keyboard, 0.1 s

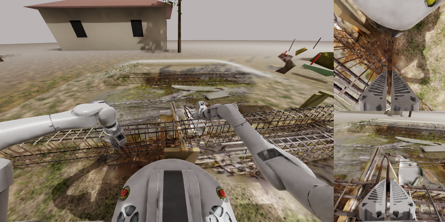R 232 575 649, -15 70 70, 98 0 21, 12. L -325 595 351, -12 99 5, -62 -3 -78, 11. Base. Camera 985, 0 62 78, 100 1 0

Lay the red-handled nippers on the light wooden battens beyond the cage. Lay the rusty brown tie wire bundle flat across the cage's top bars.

R> a15 f3 w9 x12 L> d10 r7 w14 e6 x11
